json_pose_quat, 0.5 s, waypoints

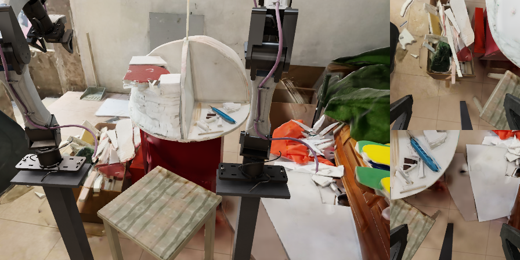R 279 -351 862, 40 1 -91, 2 -100 0, 90. L 281 363 900, 48 3 -87, 2 -100 -2, 90. Camera -647 -187 1158, 85 6 -52, 7 -100 0
{"right": {"position": [0.279, -0.351, 0.862], "rotation": [0.004, -0.978, -0.011, -0.206], "gripper": 0.090}, "left": {"position": [0.281, 0.363, 0.900], "rotation": [0.012, -0.968, -0.008, -0.250], "gripper": 0.090}}

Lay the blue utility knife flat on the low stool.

{"right": {"position": [0.322, -0.324, 0.784], "rotation": [0.013, -0.967, -0.116, -0.226], "gripper": 0.076}}
